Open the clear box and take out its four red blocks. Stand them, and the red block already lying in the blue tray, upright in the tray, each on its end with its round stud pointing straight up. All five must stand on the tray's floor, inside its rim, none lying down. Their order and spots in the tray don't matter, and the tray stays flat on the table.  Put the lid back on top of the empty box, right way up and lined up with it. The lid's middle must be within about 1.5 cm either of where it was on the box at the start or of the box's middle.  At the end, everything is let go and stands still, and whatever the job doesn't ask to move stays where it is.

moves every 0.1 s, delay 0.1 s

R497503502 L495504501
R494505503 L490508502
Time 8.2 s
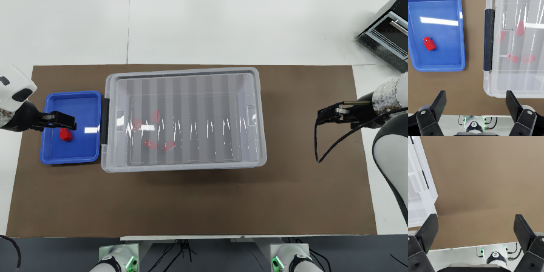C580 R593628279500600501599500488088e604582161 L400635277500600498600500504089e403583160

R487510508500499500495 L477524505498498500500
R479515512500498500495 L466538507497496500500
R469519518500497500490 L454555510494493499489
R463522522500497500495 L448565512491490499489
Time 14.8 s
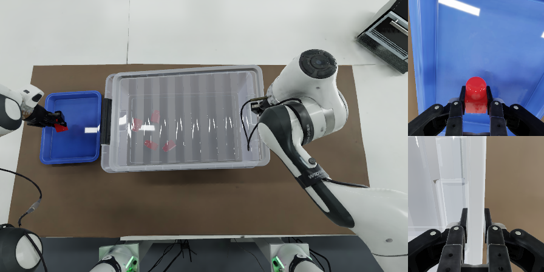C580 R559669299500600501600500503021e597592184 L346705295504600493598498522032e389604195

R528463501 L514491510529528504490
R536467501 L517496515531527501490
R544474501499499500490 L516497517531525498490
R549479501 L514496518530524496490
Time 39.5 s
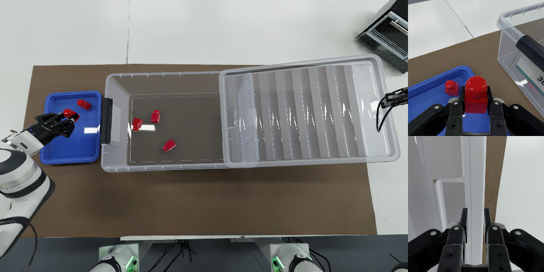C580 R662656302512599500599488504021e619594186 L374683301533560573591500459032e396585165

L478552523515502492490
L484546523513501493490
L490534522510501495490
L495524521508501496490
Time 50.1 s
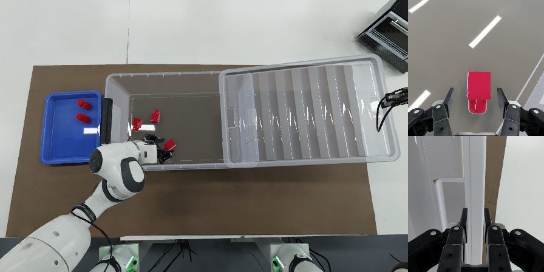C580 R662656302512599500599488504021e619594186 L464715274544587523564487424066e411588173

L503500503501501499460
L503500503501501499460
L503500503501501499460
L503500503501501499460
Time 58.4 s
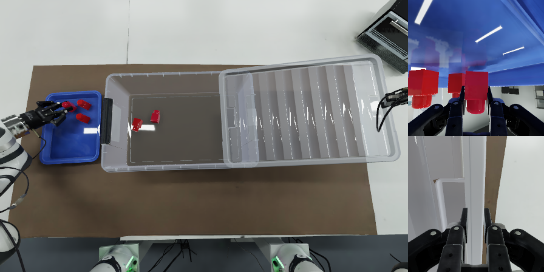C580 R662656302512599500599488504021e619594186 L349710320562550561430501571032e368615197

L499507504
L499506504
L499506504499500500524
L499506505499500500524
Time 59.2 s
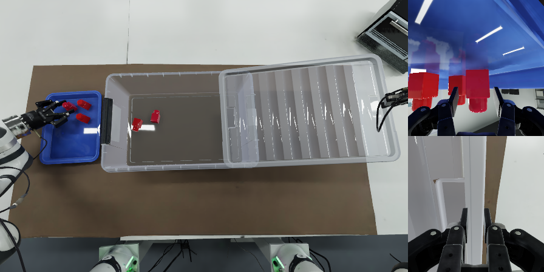C580 R662656302512599500599488504021e619594186 L350711320562550560430501571056e368615197

L498504505
L498504505
L498504505
L498503505
L498502505
L499501504
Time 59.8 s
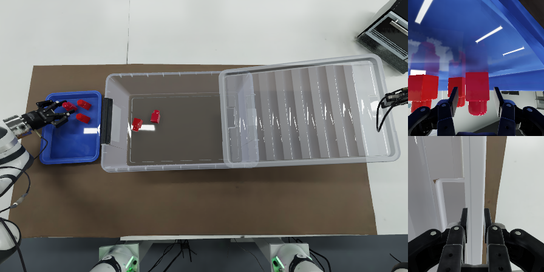C580 R662656302512599500599488504021e619594186 L349712320562550561430501571056e368616197

L500489503499502501500
L500477501498503502500
L503454498496510504500
L507437493492516507500
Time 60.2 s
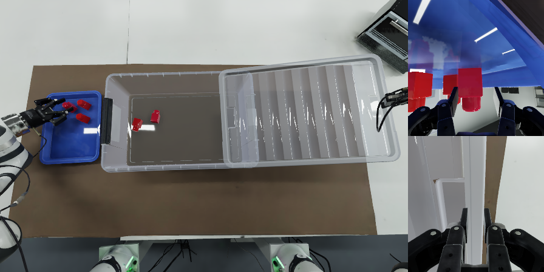C580 R662656302512599500599488504021e619594186 L348709322562550561430499572056e368616198

L513423487488523511500
L515417483485527516500
L522424478485530519500
L526434477485531522500
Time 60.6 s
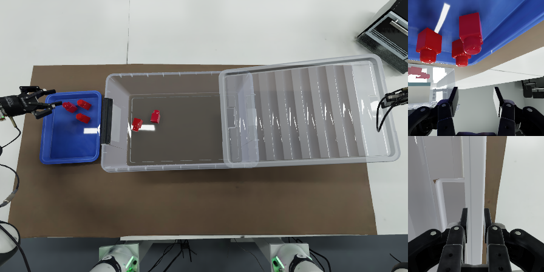C580 R662656302512599500599488504021e619594186 L353687322569558543449497586056e370614197

L534452474486531524500
L539465472488532525500
L545482471490533526500
L549493469492534526500
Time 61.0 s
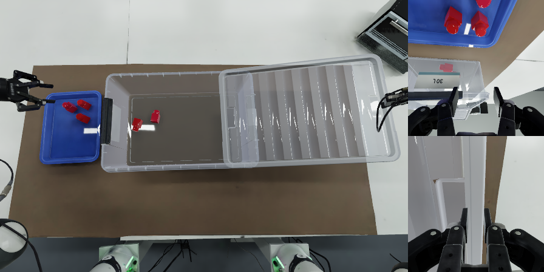C580 R662656302512599500599488504021e619594186 L365668316565575515482496598056e375613199

L550500469496537526500
L550500467498538526500
L548492467501539524500
L547482467502539523500
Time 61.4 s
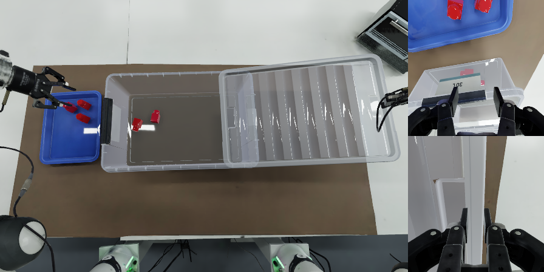C580 R662656302512599500599488504021e619594186 L385668312548588494520496598056e385612202

L547477470504540521500
L547476474504540519500
L549484478504541515500
L551492482504541513500
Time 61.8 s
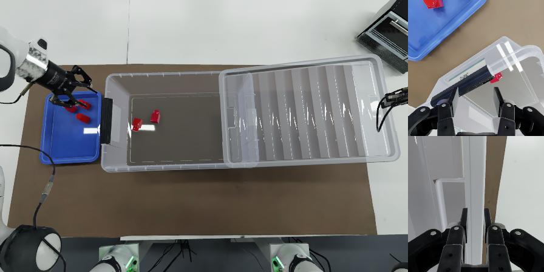C580 R662656302512599500599488504021e619594186 L405662309528595486559495580056e397608201

L551503487502541510500
L552511490501541509500
L550523494500540508500
L549533497499539507500
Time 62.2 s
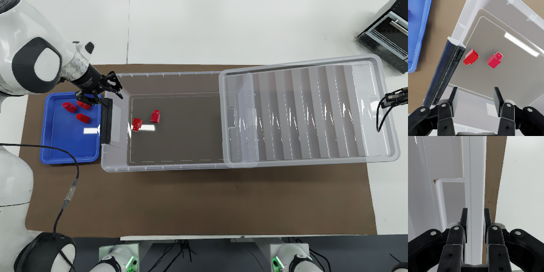C580 R662656302512599500599488504021e619594186 L426663307516597482588494547056e406609202

L542547499499538507500
L537557501499536507500
L526564503500532507500
L517567503501528506500
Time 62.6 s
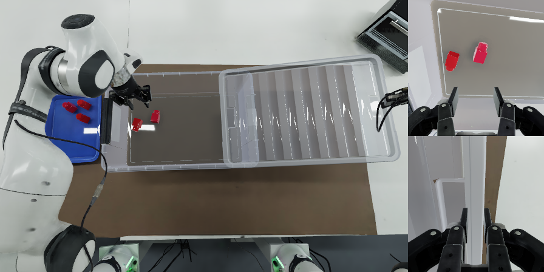C580 R662656302512599500599488504021e619594186 L444678306507597477599495510056e414615206

L505561502502522506500
L496555499501518506500
L489540496501512507500
L486529495501508507500
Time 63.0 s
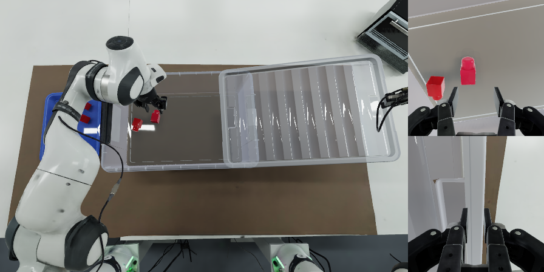C580 R662656302512599500599488504021e619594186 L452698308503597477599494487056e418621209

L485515496501505507500
L485505496501504507500
L485499496501503507500
L485497497502502507500
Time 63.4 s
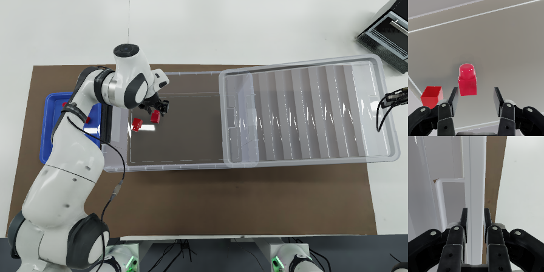C580 R662656302512599500599488504021e619594186 L451704308502597476598494483056e418621210

L486497497502501507500
L485497496501501507500
L485497495501501507500
L485497495501501507500
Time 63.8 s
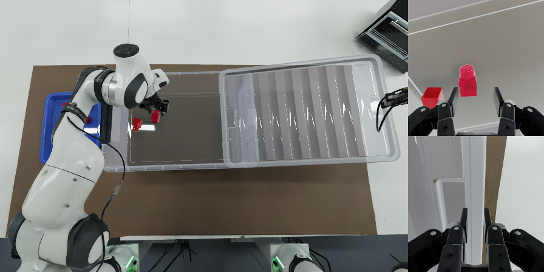C580 R662656302512599500599488504021e619594186 L452704308502597477598494482056e418621210

L485497495501501507500
L485497495501501507500
L485497495501501507500
L488497494501501506500
L492496495500500505500
L496496495500500503500
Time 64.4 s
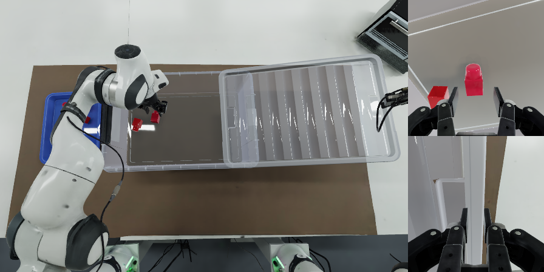C580 R662656302512599500599488504021e619594186 L449704308498597478598498481056e418621209

L497497497
L498498497
L497498497
L498498498
L498498498
L498498498
L498498498
L498498498
L498498498
L498498498
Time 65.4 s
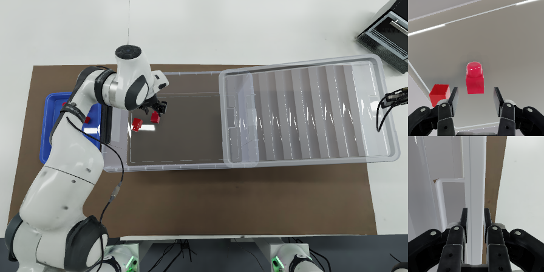C580 R662656302512599500599488504021e619594186 L448704308496597478598499480056e418620209

L498498498
L498498498
L498499498
L499500498
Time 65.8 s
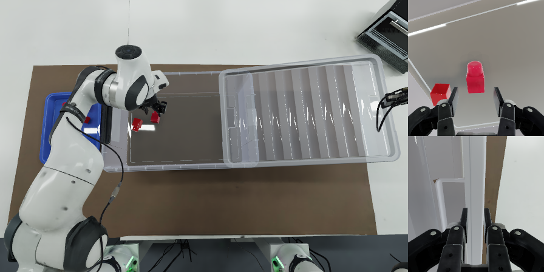C580 R662656302512599500599488504021e619594186 L448703308496597478598500480056e418620208

L499500498
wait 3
L499509500
L499518500
L499528500
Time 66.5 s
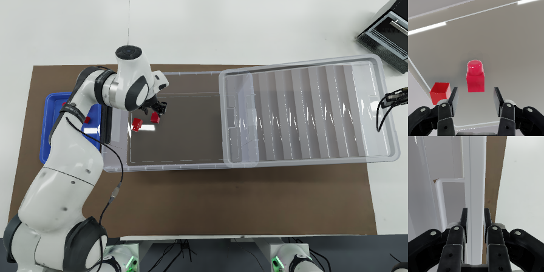C580 R662656302512599500599488504021e619594186 L448704306495597477598500481056e418619208

L500535503
L501533505
L501529507
L502521508
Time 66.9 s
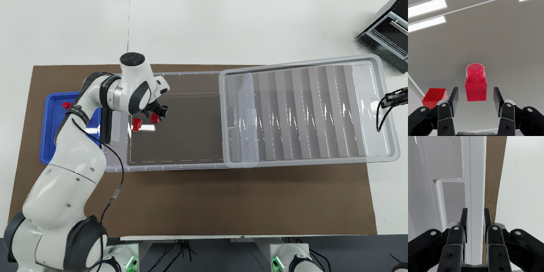C580 R662656302512599500599488504021e619594186 L447711305495597476598500481056e418620209

L502515509
L502510509
L502508509
L502507509502499500460
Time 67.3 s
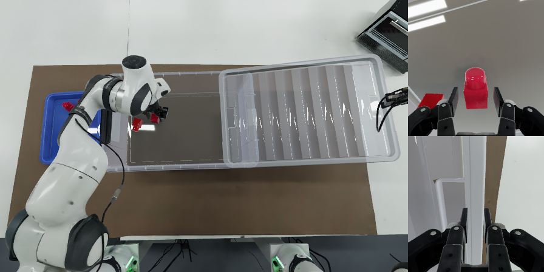C580 R662656302512599500599488504021e619594186 L447714305495597476598500481056e418620209

L502507509502499500460
L502507509502499500460
L502507509502499499463
L502507509502500499468
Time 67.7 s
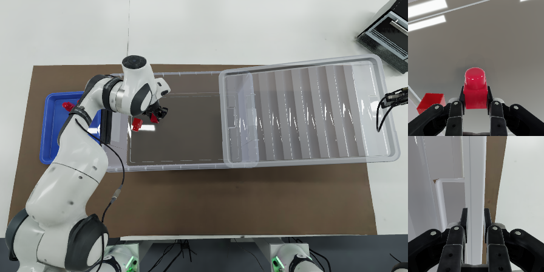C580 R662656302512599500599488504021e619594186 L447714305495597476598501481032e418620209

L502507509502500499468
L502507509502500499468
L502507509
L502507509
L502507508
L502507507
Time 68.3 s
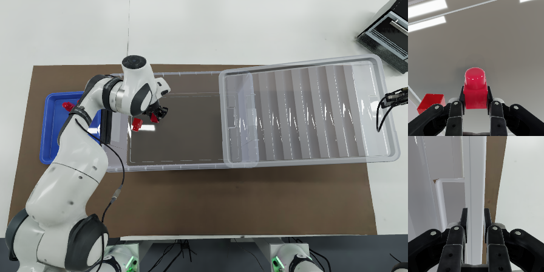C580 R662656302512599500599488504021e619594186 L447714305495597477598501481032e418620209

L501495506502501500490
L501483505502502499490
L498462504505507499490
L496441502508512498490
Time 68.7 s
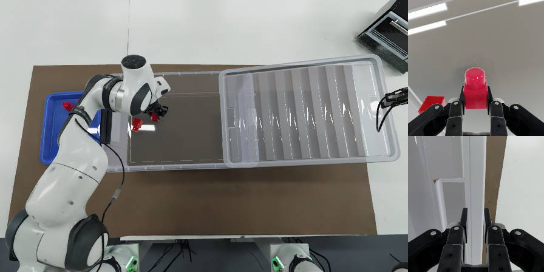C580 R662656302512599500599488504021e619594186 L448713307495598479598500481032e418619208

L489422499512519496490
L484413493515524494490
L474413486517527492490
L467418480518529491490
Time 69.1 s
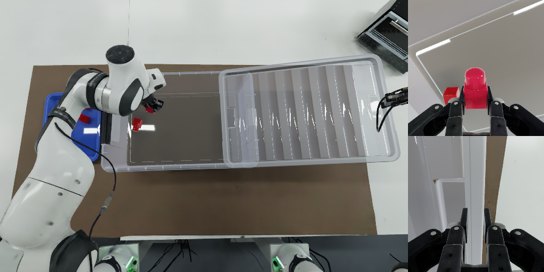C580 R662656302512599500599488504021e619594186 L446693312497600493594501465032e416609201

L460427475518528488490
L458434471518527485490
L452446468519524482490
L447454468519521480490
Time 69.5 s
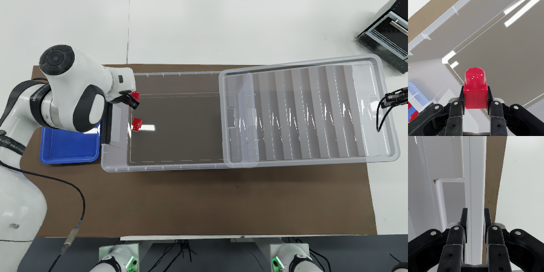C580 R662656302512599500599488504021e619594186 L434670310508599514581502441032e408593183

L441468466520514479490
L437477467521509479490
L435492469522504479490
L435502470522502479490
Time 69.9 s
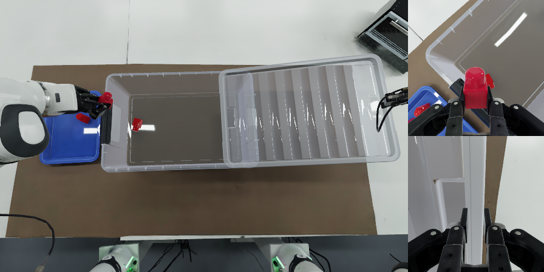C580 R662656302512599500599488504021e619594186 L414660304531590531572499430032e402585166

L437515473522501479490
L440523477522501479490
L443532482522501480490
L447537486522501480490
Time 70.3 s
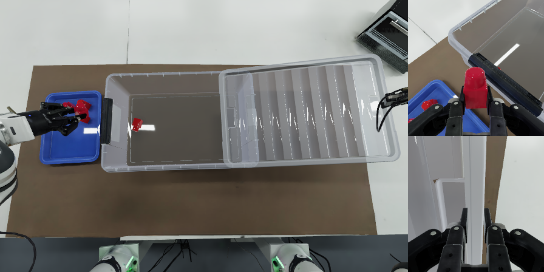C580 R662656302512599500599488504021e619594186 L392666297549573548572499430032e398583159

L453544492521502480490
L455550498520502480490
L462553504519502483490
L467554509518501485490
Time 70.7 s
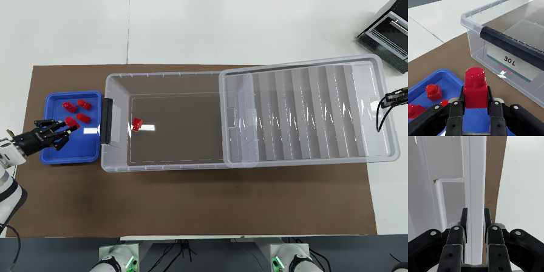C580 R662656302512599500599488504021e619594186 L376682290560553559571498430032e391585165

L477547513515501488490
L484538517514501490490
L490524519512501493490
L493514520511500494490
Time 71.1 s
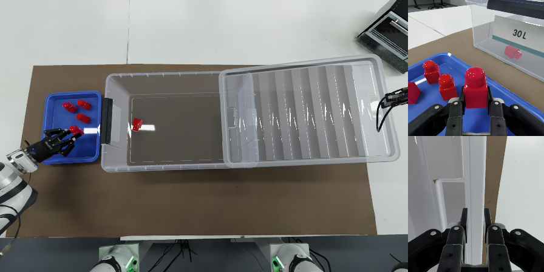C580 R662656302512599500599488504021e619594186 L369702288566541563571496429032e382593178

L496501519510500496490
L497491517509500497490
L497485516508499498490
L497483515508499498490
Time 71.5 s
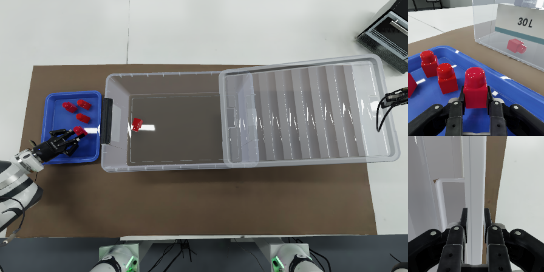C580 R662656302512599500599488504021e619594186 L368708289567539563570496429032e379597183

L498483515508499498490
L498484514508499497490
L498484514508499497490
L498484514508499497490
L498484514508499498490
L498484514508499498490
L498488511506500498490
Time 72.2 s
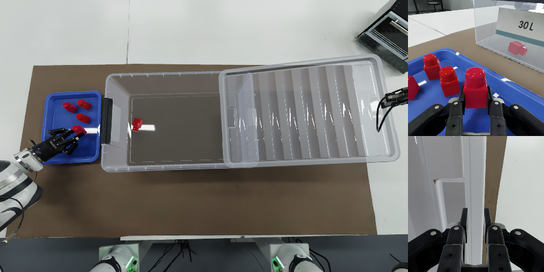C580 R662656302512599500599488504021e619594186 L368706290567537564570497429032e379597183

L499490510506500498490
L499491509505500498490
L499492509505500499490
L499492509505500499490
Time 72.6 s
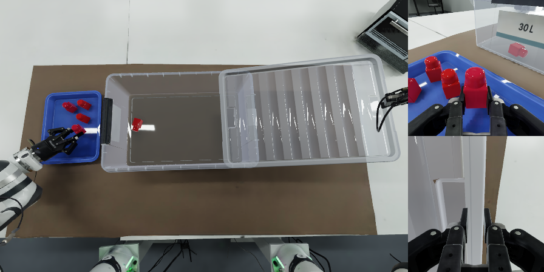C580 R662656302512599500599488504021e619594186 L367706290567536565570497429032e378597183

L499492509505500499490
L499492509505500499490
L499492509505500499490
L499492509505500499490
L499494508504500499490
L500497505
L500499503
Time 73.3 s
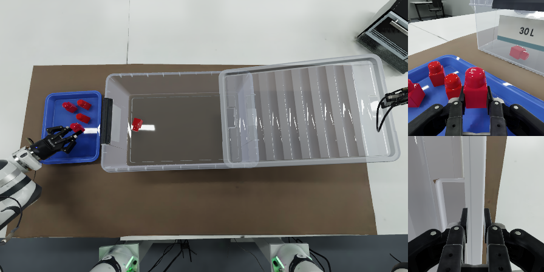C580 R662656302512599500599488504021e619594186 L367704292567534566570499429032e378597183

hold
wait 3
L501508500499499500490
L501517500498499502490
L500524500497500502490
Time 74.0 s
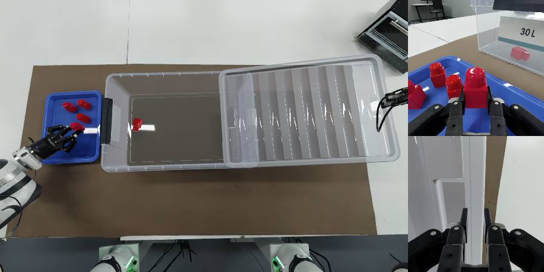C580 R662656302512599500599488504021e619594186 L367704292567533566570500429032e378598184

L500529500497500502490
L499526502498499502490
L498522503498499502490
L498515503499499503490
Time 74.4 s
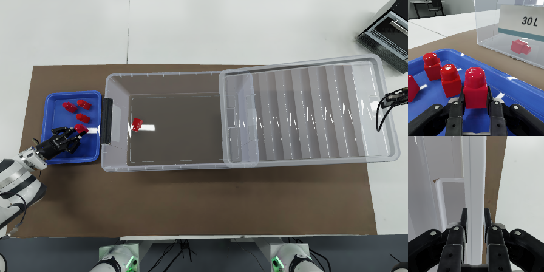C580 R662656302512599500599488504021e619594186 L368710292568534565570499429032e376600186

L497510502499499503490
L497505502499499503490
L498504501
L498503501498499502524
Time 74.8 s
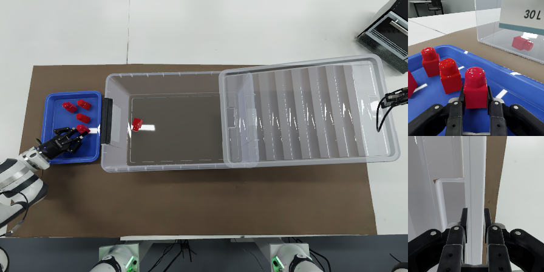C580 R662656302512599500599488504021e619594186 L368713292568534565570499428032e376602188

L498503501498499502524
L498503501498499502524
L498504501498499502516
L498504501
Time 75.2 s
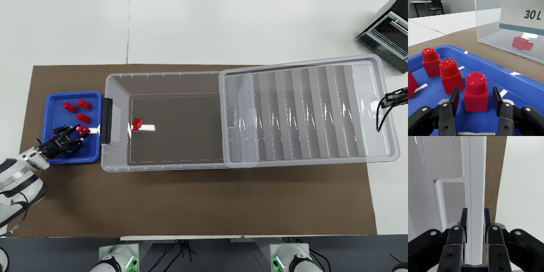C580 R662656302512599500599488504021e619594186 L367713292567534566570499428055e376602188

L499503500
L500503500
L500502500
L500502500
L500502500
L500502500
L500502500
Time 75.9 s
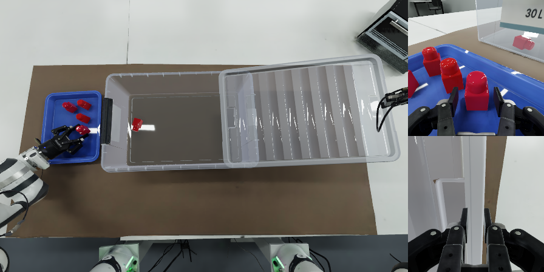C580 R662656302512599500599488504021e619594186 L367713292567535566570499429056e376602188

L500492500
L501481500
L505460498497500503500
L509441496494500505500
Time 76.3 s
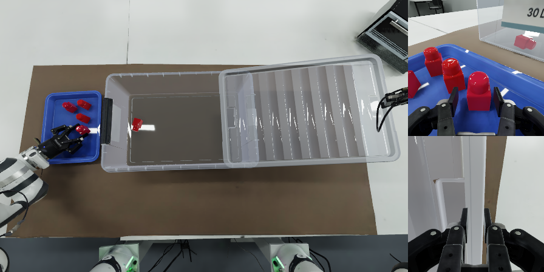C580 R662656302512599500599488504021e619594186 L367712293566535566571500429056e377601187

L520426492489505510509
L531418485485509514509
L542420480483513518516
L548427478482515521508
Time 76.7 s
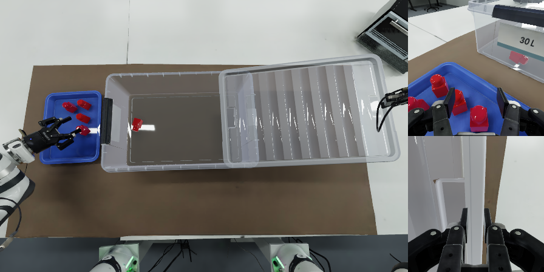C580 R662656302512599500599488504021e619594186 L371692295566546559566500425066e384593178

L554440480482518524515
L556451485482519527508
L558462492484521529507
L558470497485522530500
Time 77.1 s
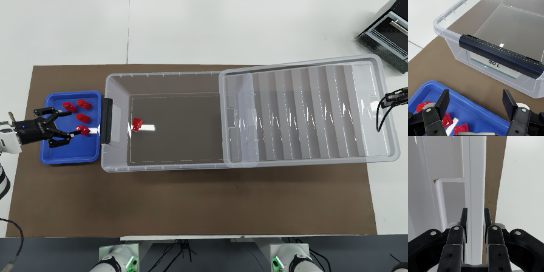C580 R662656302512599500599488504021e619594186 L388672291562570536550501414081e394585166

L559479501486522531500
L559485502487523531500
L557494504489522532500
L554502507490522532500
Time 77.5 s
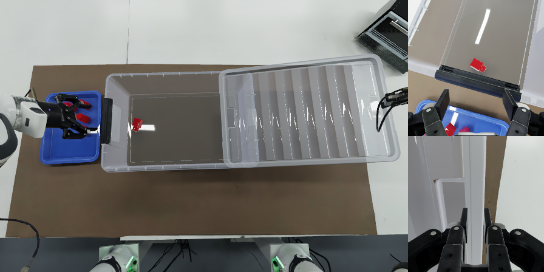C580 R662656302512599500599488504021e619594186 L409664292543589515527503404081e400585166

L544519509492520530500
L535531510494518528500
L520550509496518528500
L509564507497518529500
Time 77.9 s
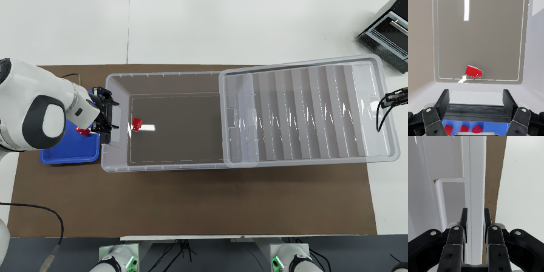C580 R662656302512599500599488504021e619594186 L427668294518598503503502400081e405588173

L499571507500516527500
L494574507502515525500
L489567503503512521500
L486559499502509518500
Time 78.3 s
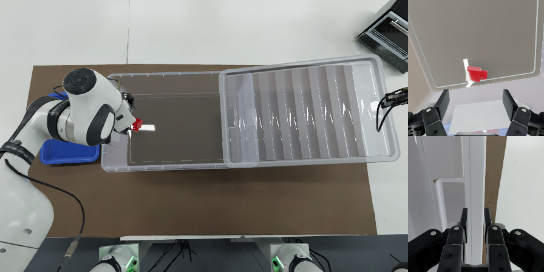C580 R662656302512599500599488504021e619594186 L431689297494600502484501401081e409592182

L484543497502505513500
L483532497502503510500
L483517498502501508500
L484508498502500507500
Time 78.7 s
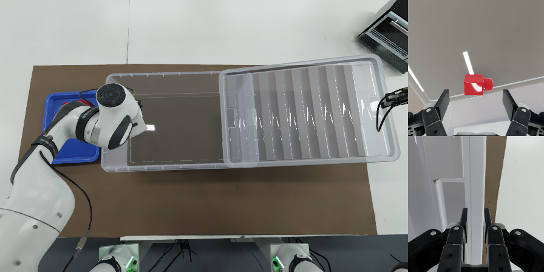C580 R662656302512599500599488504021e619594186 L431703297486599503477500403081e411595186

L485502498501499506500
L485500497501499506500
L485500497501498506500
L485500497501498506500
L485500497501498506500
L485500497501499506500
L486500497501499506500
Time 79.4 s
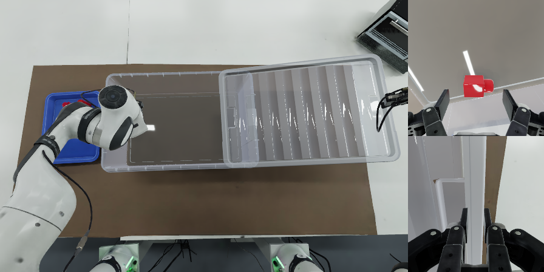C580 R662656302512599500599488504021e619594186 L431704297485599504476500403081e411596187

L488500496501499505500
L490500496501499504500
L491500496501499504500
L491500496501499504500
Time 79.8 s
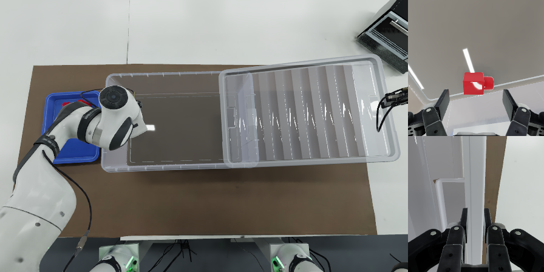C580 R662656302512599500599488504021e619594186 L429704298483598504476500403081e411596187

L491500496501499504500
L491500496500499504500
L491500496500499503500
L491500496500499503500
L491500496500499503500
L492500496500499503500
L492500496500499503500
L493500496500499503500
L494500496501499503500
L494499496501499503500
